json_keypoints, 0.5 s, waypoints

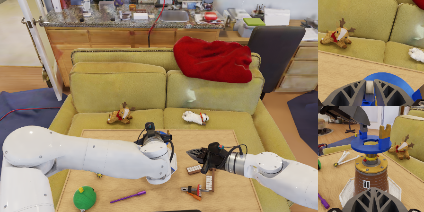R 462 -148 246, 50 80 -34, 85 -53 0, 0. L 534 6 289, 82 1 -57, 10 -99 13, 10. Camera -36 18 979, 73 -5 -68, -5 -100 2
{"right": {"points": [401.7, -243.7, 287.2, 453.0, -142.8, 246.3, 470.0, -153.4, 246.3]}, "left": {"points": [435.0, 5.2, 356.7, 535.3, -8.6, 290.6, 532.3, 20.8, 286.6]}}

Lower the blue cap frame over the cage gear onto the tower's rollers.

{"right": {"points": [401.7, -243.8, 287.1, 452.9, -142.9, 246.0, 469.9, -153.5, 245.9]}, "left": {"points": [436.1, 6.1, 341.2, 535.9, -3.9, 274.6, 534.0, 15.9, 271.8]}}
